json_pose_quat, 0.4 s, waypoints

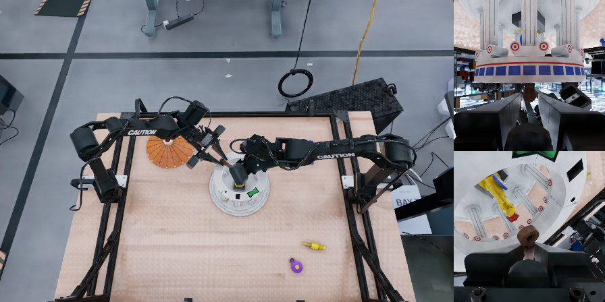R 60 -2 161, 6 71 -70, -67 55 49, 13. L 90 42 159, -55 -75 -36, 81 -59 1, 22. Camera -265 1 1040, 41 3 -91, 1 -100 -2
{"right": {"position": [0.060, -0.002, 0.161], "rotation": [0.166, -0.322, 0.865, 0.347], "gripper": 0.013}, "left": {"position": [0.090, 0.042, 0.159], "rotation": [0.258, 0.736, 0.370, -0.504], "gripper": 0.022}}

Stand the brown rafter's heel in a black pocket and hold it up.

{"right": {"gripper": 0.000}, "left": {"position": [0.082, 0.029, 0.152], "rotation": [0.258, 0.736, 0.372, -0.504]}}
